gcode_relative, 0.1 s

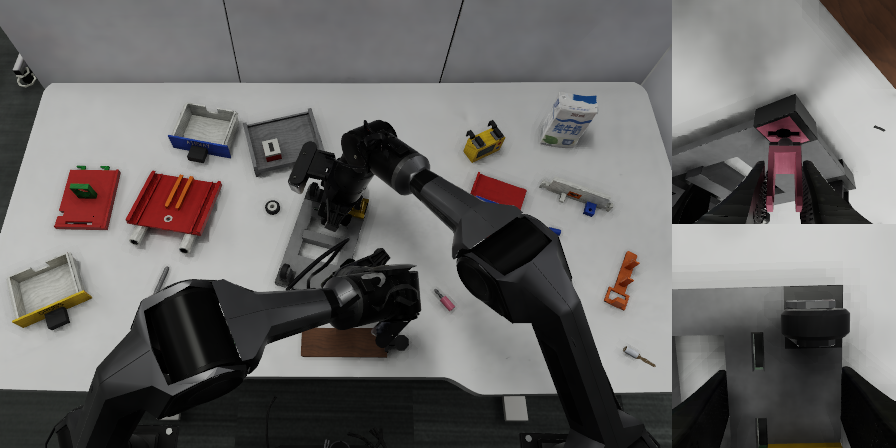R 411 30 16, 6 25 -97, 96 -27 -1, 57. L 256 25 50, 34 35 -87, -71 70 0, 16. Camera -14 16 840, 43 1 -90, 2 -100 0

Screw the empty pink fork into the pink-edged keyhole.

T1 G91 G1 X0.0 Y0.0 Z0.0 A0.0 B0.0 C0.0 S15.8
T2 G91 G1 X0.3 Y-0.1 Z0.4 A0.0 B0.0 C0.0 S0.0
